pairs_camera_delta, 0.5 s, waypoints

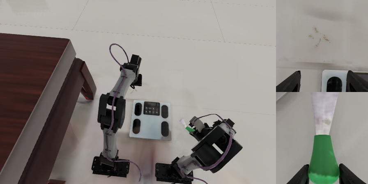R 334 240 896, -35 15 92, 73 -57 37, 34. L -29 -58 946, 2 19 98, 100 3 -2, 55. Camera 931, 2 -54 -84

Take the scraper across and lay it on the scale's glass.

R: position x=-151 y=-52 z=-38 rotation rx=-0.3 ry=-2.5 rz=-2.5 grip=-34 | L: position x=+22 y=+99 z=-68 rotation rx=-27.4 ry=-13.2 rz=-31.6 grip=+1
